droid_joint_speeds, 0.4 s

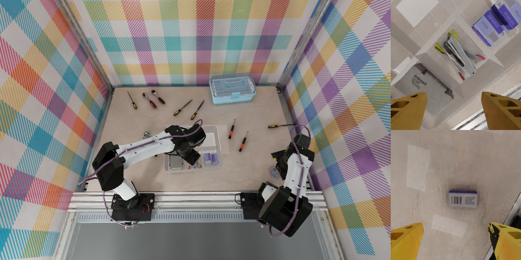R joints -32 56 38 -61 0 43, 140 -395 87, 15 -9 -98, -96 -25 -13, 73. L joints -56 92 72 -60 -3 -16, 187 43 123, 13 -12 -98, -64 -77 1, 61. Camera -162 6 950, 51 0 -86, 0 -100 -1

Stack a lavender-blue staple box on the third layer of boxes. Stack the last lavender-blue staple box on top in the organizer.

[0.00, 0.00, 0.00, 0.00, 0.00, 0.00, 0.21, 0.38, -0.61, -0.49, -0.21, -0.04, -0.76, 0.33]
